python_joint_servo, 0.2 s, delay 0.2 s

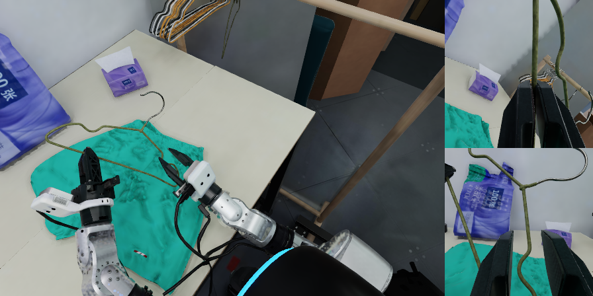R joints -11 -8 14 -21 2 10 -12, 374 -85 183, 97 12 23, 11 -99 7, 24. L joints -44 -5 16 5 -39 32 -11, 448 35 240, 85 -45 26, -49 -55 68, 3. Camera 75 42 684, 39 -38 -84, -69 -72 0
right.servo_j([-0.194, -0.142, 0.241, -0.365, 0.039, 0.183, -0.208])
right.gripper.move(0.024)
left.servo_j([-0.775, -0.086, 0.284, 0.092, -0.684, 0.557, -0.184])
left.gripper.move(0.003)

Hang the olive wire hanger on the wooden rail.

right.servo_j([0.143, -0.168, 0.265, -0.556, 0.197, -0.104, -0.066])
right.gripper.move(0.036)
left.servo_j([-0.898, -0.047, 0.518, 0.402, -0.954, 0.728, -0.277])
left.gripper.move(0.000)
